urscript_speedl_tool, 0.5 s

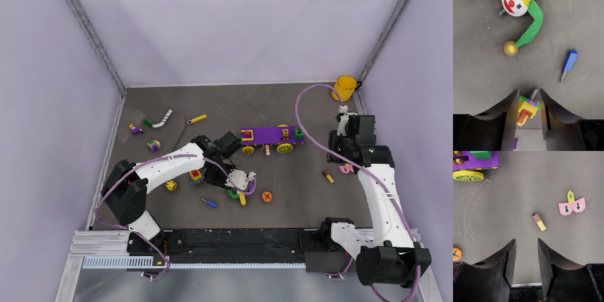R 331 770 410, 3 80 60, 100 -1 -4, 28. L -72 867 362, 20 98 -5, -38 3 -92, 25. Camera 954, -4 87 49, 100 4 0

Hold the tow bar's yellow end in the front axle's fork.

speedl(in_tool([0.000, 0.000, 0.000, 0.00, 0.00, 0.00]), a=5) # right
rq_move(174) # right
speedl(in_tool([-0.041, -0.250, -0.082, 0.26, 0.51, -0.49]), a=5) # left
rq_move(181) # left
